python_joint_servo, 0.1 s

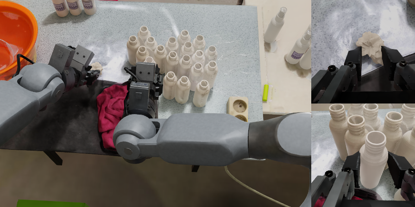R joints 35 92 -80 88 127 15 78, 616 140 86, 87 -1 -50, -1 -100 0, 37. L joints 114 42 -54 -92 -114 16 0, 625 305 12, 57 -23 -79, -38 -93 0, 28. Camera 107 68 1041, 39 4 -92, 11 -99 0
right.servo_j([0.610, 1.604, -1.398, 1.530, 2.218, 0.263, 1.356])
right.gripper.move(0.037)
left.servo_j([1.998, 0.730, -0.951, -1.613, -1.994, 0.282, 0.006])
left.gripper.move(0.028)

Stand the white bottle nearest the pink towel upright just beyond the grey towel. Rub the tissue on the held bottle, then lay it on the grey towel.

right.servo_j([0.652, 1.572, -1.373, 1.581, 2.237, 0.231, 1.347])
right.gripper.move(0.000)
left.servo_j([1.958, 0.698, -0.940, -1.628, -1.951, 0.281, 0.052])
left.gripper.move(0.000)
